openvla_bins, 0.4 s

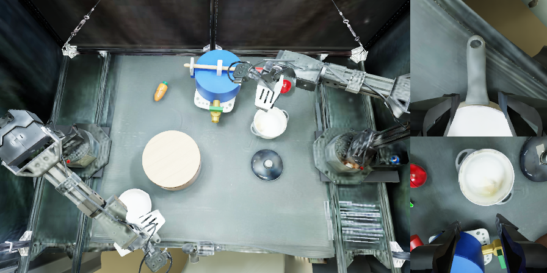R 198 -114 836, 2 29 96, -38 89 -27, 47. L -192 289 826, -2 26 97, -78 60 -18, 42. Camera 924, 0 -29 -96

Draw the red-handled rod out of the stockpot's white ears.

123 92 123 127 123 109 195 128 128 128 129 128 128 176
